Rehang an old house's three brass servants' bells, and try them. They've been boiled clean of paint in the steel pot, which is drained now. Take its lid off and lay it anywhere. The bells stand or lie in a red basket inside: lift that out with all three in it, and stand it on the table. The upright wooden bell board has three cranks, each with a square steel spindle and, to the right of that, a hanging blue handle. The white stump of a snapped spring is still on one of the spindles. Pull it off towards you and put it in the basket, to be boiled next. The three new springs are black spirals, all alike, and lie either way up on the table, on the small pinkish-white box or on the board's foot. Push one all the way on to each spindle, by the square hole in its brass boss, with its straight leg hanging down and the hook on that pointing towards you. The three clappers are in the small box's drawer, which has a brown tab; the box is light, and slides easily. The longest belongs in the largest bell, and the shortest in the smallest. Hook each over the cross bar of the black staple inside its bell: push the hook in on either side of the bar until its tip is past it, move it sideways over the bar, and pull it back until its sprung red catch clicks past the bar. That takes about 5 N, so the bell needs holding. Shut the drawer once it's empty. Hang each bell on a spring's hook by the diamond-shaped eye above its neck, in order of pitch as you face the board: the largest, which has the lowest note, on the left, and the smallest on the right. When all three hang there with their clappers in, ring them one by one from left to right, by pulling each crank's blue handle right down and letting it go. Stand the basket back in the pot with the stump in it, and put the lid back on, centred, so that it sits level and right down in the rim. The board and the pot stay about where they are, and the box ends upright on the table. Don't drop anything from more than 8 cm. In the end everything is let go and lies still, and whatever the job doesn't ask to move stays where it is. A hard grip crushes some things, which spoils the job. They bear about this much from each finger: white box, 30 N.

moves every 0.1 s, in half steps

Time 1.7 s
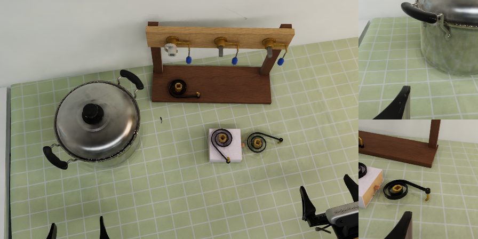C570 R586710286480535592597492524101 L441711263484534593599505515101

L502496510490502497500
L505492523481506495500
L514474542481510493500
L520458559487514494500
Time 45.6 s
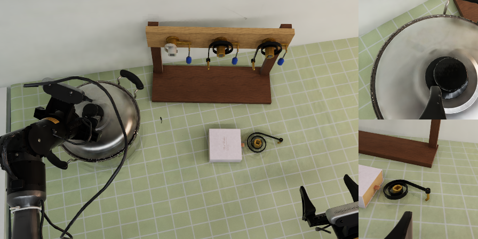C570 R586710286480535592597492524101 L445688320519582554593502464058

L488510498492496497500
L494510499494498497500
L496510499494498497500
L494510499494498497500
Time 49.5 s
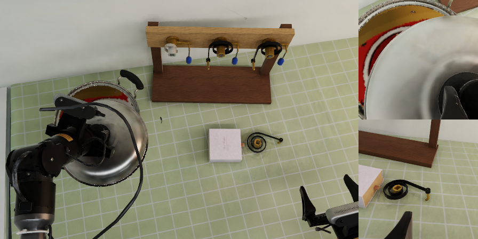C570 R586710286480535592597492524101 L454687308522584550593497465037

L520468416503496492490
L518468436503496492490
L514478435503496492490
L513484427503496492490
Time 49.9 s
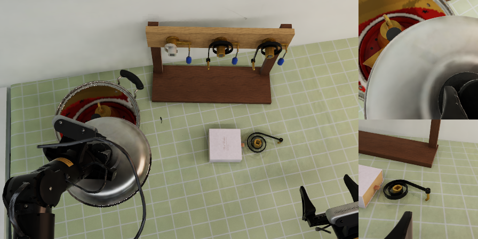C570 R586710286480535592597492524101 L457685297523584549593495465037

L513488415503494490490
L509486439503494492490
L505494442503494492490
L499504435503494494490
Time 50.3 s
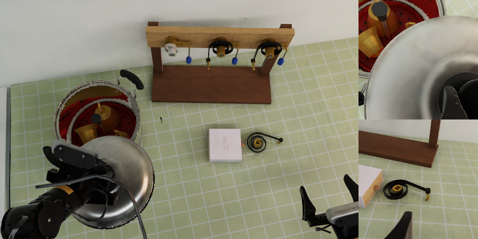C570 R586710286480535592597492524101 L458687285525583550594492466037

L499508435503494494490
L493518436501494496490
L487528439500492498490
L488522456500492498490
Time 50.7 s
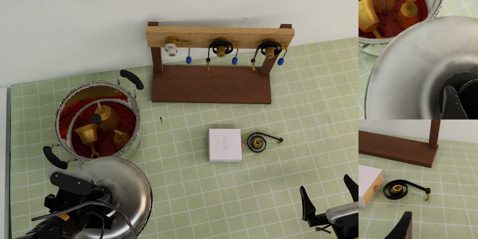C570 R586710286480535592597492524101 L456693274524584549595490470037

L481530463500492500490
L470538467500490502490
L470536469499492504490
L463538478499492504490
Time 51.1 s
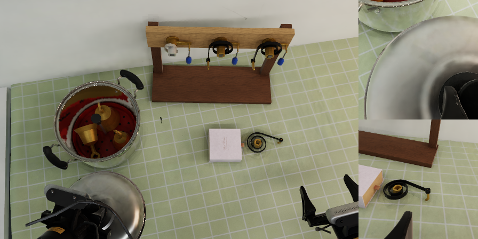C570 R586710286480535592597492524101 L451701268521586547596491474037

L456542483501490504490
L453542487501490504490
L448542498504490503490
L441540505506490503490
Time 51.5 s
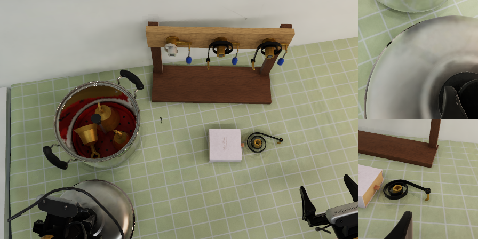C570 R586710286480535592597492524101 L444710265517587547597493479037

L440536511506490503490
L433532518507490505490
L427530526509490505490
L429524526511490506490
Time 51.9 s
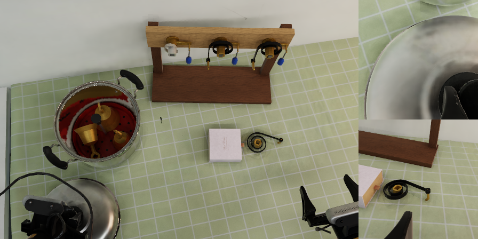C570 R586710286480535592597492524101 L433718268512586550598496483037

L427522530511490506490
L429520532509490505490
L437516529507490505490
L448518525507490505490
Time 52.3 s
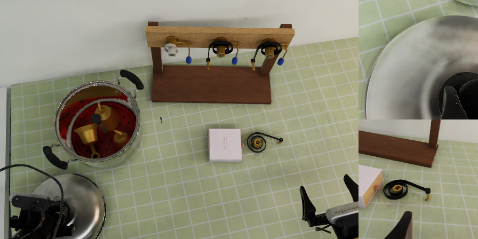C570 R586710286480535592597492524101 L423724271508585552599498487037

L461518520505492505490
L471514516506494503490
L484514510
L495514507
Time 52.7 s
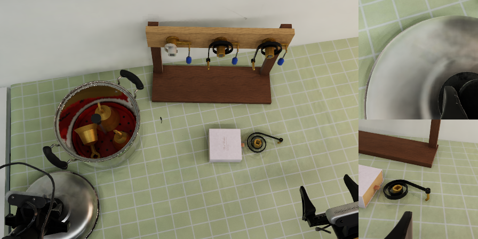C570 R586710286480535592597492524101 L419728273505584554599501489037

L497512508
L497510508
L499504508
L499504508
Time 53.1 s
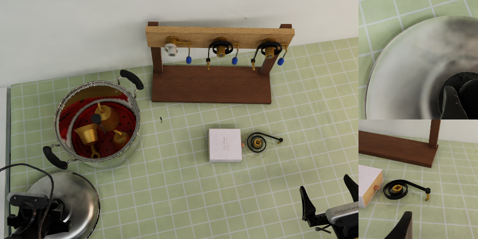C570 R586710286480535592597492524101 L419730273504584554600501490037

L499508506
L499510504
L500508502
L498506500
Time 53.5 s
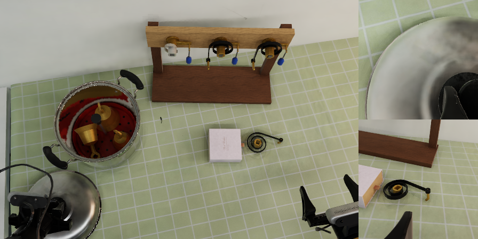C570 R586710286480535592597492524101 L419731274505583556600500491037

L498504498498502502523
L498504498498502502523
L498504498498502500518
hold
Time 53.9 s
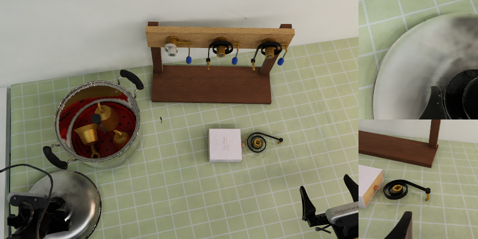C570 R586710286480535592597492524101 L418732274503583555600502492058

L506498501
L506496503
L504496503
L500496502
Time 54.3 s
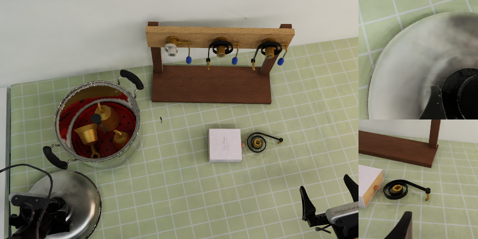C570 R586710286480535592597492524101 L419732273505584555599501490058

L497496504
L497496504
hold
hold
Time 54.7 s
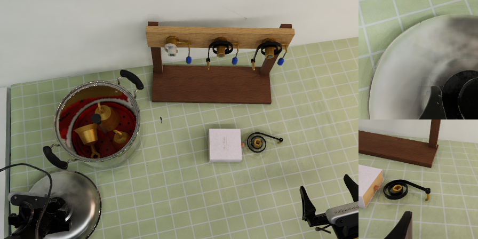C570 R586710286480535592597492524101 L419732274505583555600501490058

hold
hold
L498484490
L497468479
L498452473
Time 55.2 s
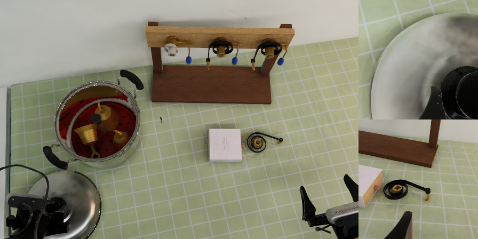C570 R586710286480535592597492524101 L419729272506584555600500490058

L500444474
L509442495504504503500
L518440517506508501500
L529428547510512501500
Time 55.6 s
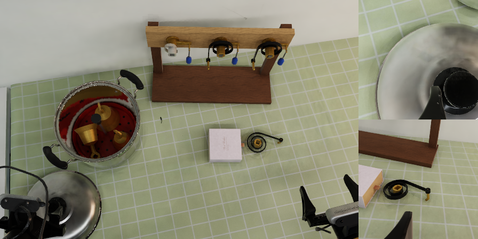C570 R586710286480535592597492524101 L420720272507583556599500487058

L538418570512516500500
L544412587514516498500
L545414594516516498500
L541432589514514498491
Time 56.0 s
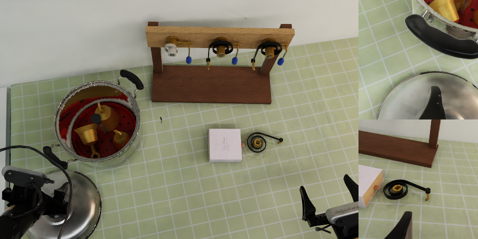C570 R586710286480535592597492524101 L427706286514578561597501477056

L538456582510510498491
L530472571508508497495
L528486573508506497500
L529496577508506499500
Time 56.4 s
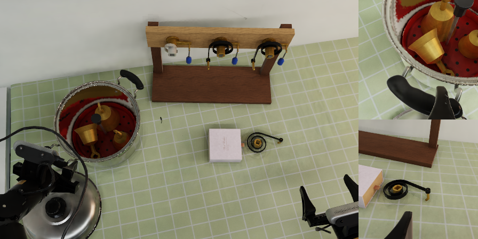C570 R586710286480535592597492524101 L433702298520576562595500469049

L532500582508504497500
L521498560506500499500
L518498555506500499500
L519500551506500499500
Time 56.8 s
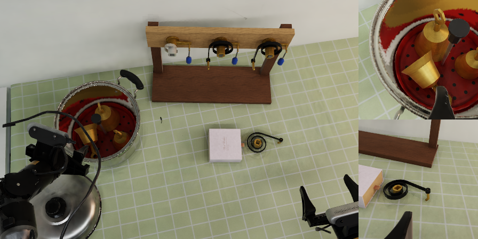C570 R586710286480535592597492524101 L438704307523575562594499466049

L519502551506500499500
L516502545506500499500
L513500538506498499500
L506496527506498499500
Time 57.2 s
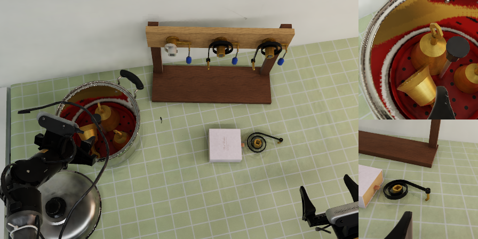C570 R586710286480535592597492524101 L441705313525574562593499464049

L504496525506498499500
L505494523506498499500
L507496523506498501500
L507496523
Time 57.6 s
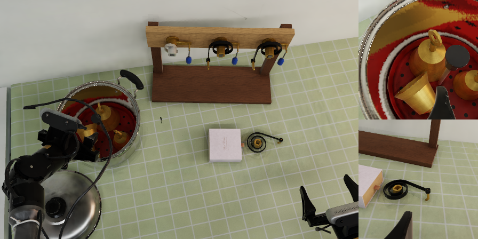C570 R586710286480535592597492524101 L443706316525574563593499464049

L504496525
L505496523
L501494518
L498494512
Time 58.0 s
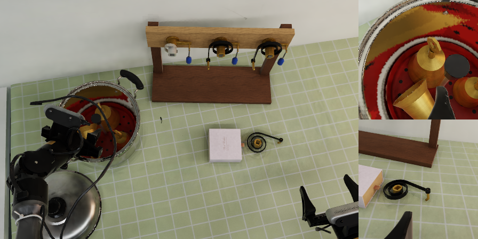C570 R586710286480535592597492524101 L444706318526573563593498464049

L495494507
L495494507
L495494507
L495494507
L497496506
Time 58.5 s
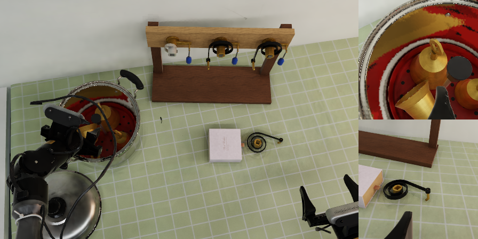C570 R586710286480535592597492524101 L443706319525573564594499465049

L499496504
hold
hold
hold
L504514517
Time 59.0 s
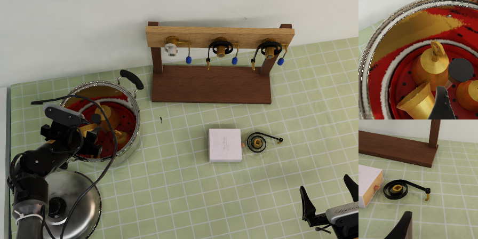C570 R586710286480535592597492524101 L443706319524573564594500465049

L507530531500502498500
L510540540
L512542540
L511534534
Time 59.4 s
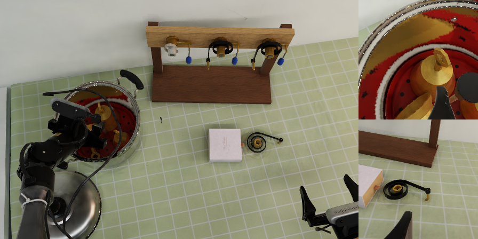C570 R586710286480535592597492524101 L445712325525573564594498465049

L510530530
L506518517
L503508508
L502502502502500502460
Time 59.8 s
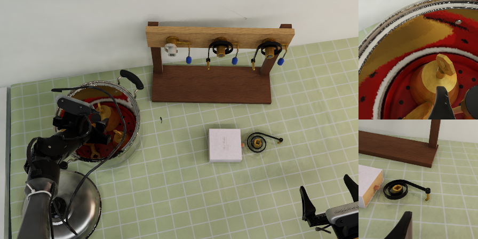C570 R586710286480535592597492524101 L446715328525572564594498465041

L500500500502502502460
L500500500502502502467
L498502498500502502475
L500502498500502502475
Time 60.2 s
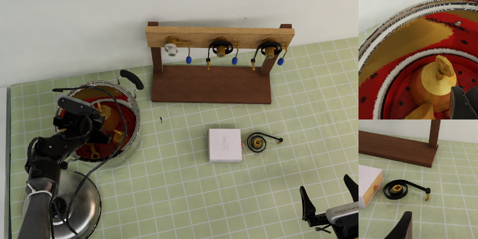C570 R586710286480535592597492524101 L446715328525572564594499465026

L500502498500502500475
L499486506
L500472512502502502490
L504462517
L503454519
L502440516
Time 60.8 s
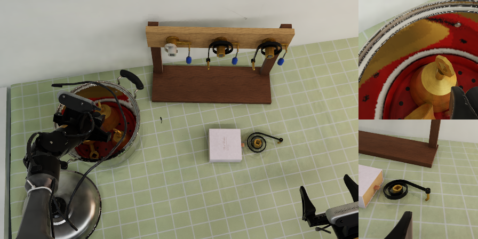C570 R586710286480535592597492524101 L446714329525575562593499463026

L502428514506498499490
L498414512508496497490
L496402514512494498490
L494390515516494498490
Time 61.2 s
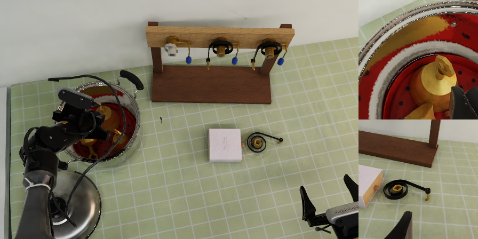C570 R586710286480535592597492524101 L447712329526577557592497462026

L494382513518494501490
L496378514518494501490
L496376514518492499490
L496376512520492499490
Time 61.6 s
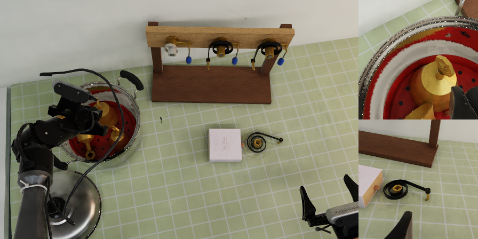C570 R586710286480535592597492524101 L447704329526578557592496462026

L496376512520492499490
L496376512520494499490
L497374510520494499490
L497374510520492499490
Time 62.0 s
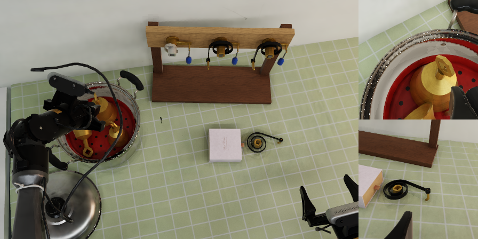C570 R586710286480535592597492524101 L447696329527578556592496461026

L495374507520492501490
L495376507522492501490
L495378507522492499490
L497394508522492499490
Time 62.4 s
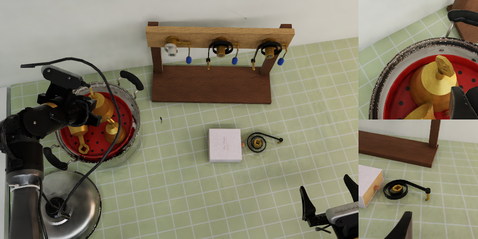C570 R586710286480535592597492524101 L446689329526579556592496462026

L497408508522492499490
L497420508522492499490
L497422508522492499490
L497422510522492499490
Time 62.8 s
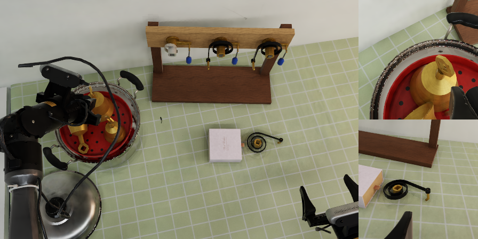C570 R586710286480535592597492524101 L446687329526579556592496462026

L497422510522492499490
L497432508520494499490
L497452508514496500490
L497476508508498499490
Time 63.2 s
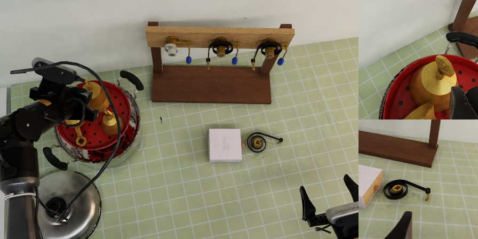C570 R586710286480535592597492524101 L446678330525574563593500464026

L497494506
L497502504
hold
hold
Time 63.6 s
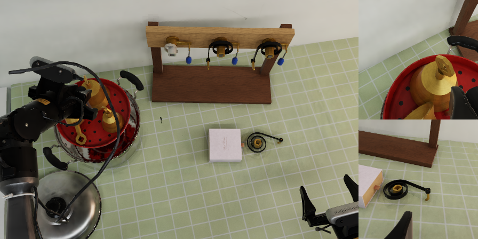C570 R586710286480535592597492524101 L446677330525573564593499464026

hold
hold
hold
L500504500
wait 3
L520496485498496500490
L543488470498492500490
L559482454498488500490
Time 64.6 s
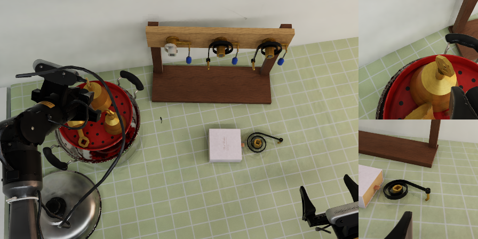C570 R586710286480535592597492524101 L449678328523574563594499467026

L571474444498486500490
L562472447498486500490
L558476450500486500490
L558482450500484500490
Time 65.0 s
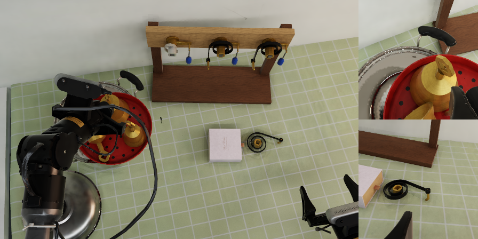C570 R586710286480535592597492524101 L461675319520575563596497473026

L551486455500484500490
L555490458500484500490
L557490458502486500490
L552492461502486502490
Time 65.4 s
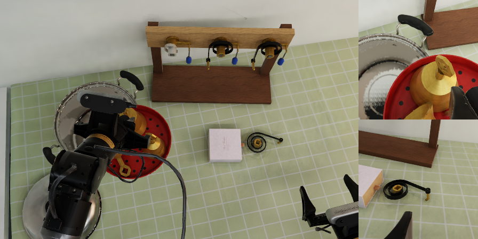C570 R586710286480535592597492524101 L473674311517576563598495480026

L553494459502486500490
L554498460502484500490
L546498464504484503490
L546508464506484503490
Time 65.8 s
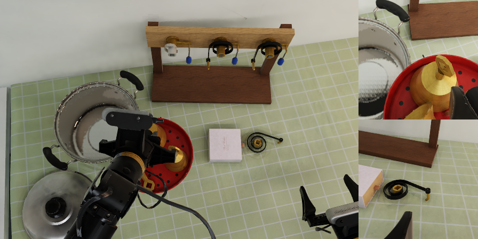C570 R586710286480535592597492524101 L484675304515577563599493486026

L546516464506482503490
L530512474507484505490
L523526479507482507490
L519542483509480509490
